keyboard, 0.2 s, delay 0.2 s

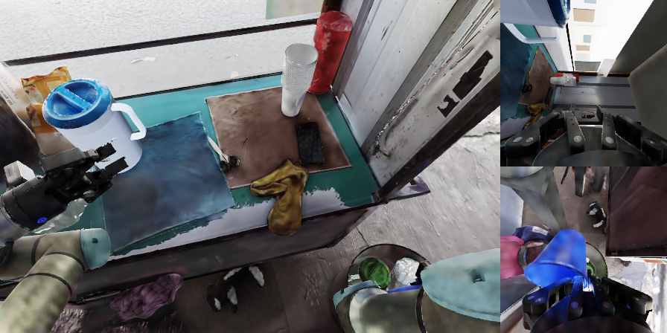R 517 908 76, -17 98 3, -29 -8 95, 8. L -253 440 258, 78 0 62, 0 -100 0, 50. Camera 1607, 0 88 48, 100 0 0

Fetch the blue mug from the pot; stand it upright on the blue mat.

R> a40 r44 w11 i5 q11 l6 x8 L> x1
